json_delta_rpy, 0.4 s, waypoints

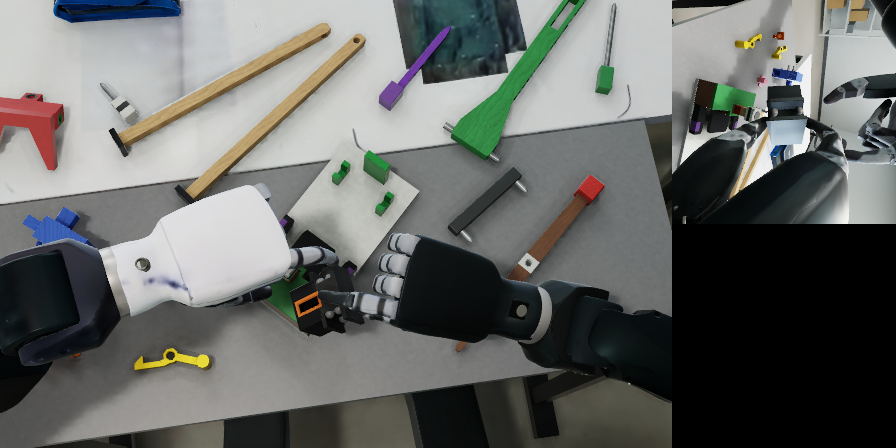R 344 5 187, 30 83 -46, 9 46 88, 36, tips 20 90 174, 22 144 191, 2 93 123, -16 98 125, -34 101 121. L 359 44 235, -6 -49 -87, 20 -86 47, 62, tips 12 81 171, 13 159 182, 20 94 118, 37 92 111, 53 94 119. Camera 182 26 1018, 27 -3 -96, -11 -99 0

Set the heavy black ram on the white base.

{"right": {"position": {"x": 3.5, "y": -1.7, "z": 4.7}, "rotation": {"roll": 0.3, "pitch": -0.6, "yaw": -0.4}, "grip": 0.00, "index": {"index_x": 0.0, "index_y": -0.1, "index_z": 0.0}, "ring": {"ring_x": 0.0, "ring_y": 0.0, "ring_z": -0.1}}, "left": {"position": {"x": -2.2, "y": -6.2, "z": -10.9}, "rotation": {"roll": -0.2, "pitch": 0.2, "yaw": -0.4}, "grip": 0.75, "thumb": {"thumb_x": 0.0, "thumb_y": 0.7, "thumb_z": -0.1}, "index": {"index_x": 0.0, "index_y": -0.2, "index_z": 0.0}}}
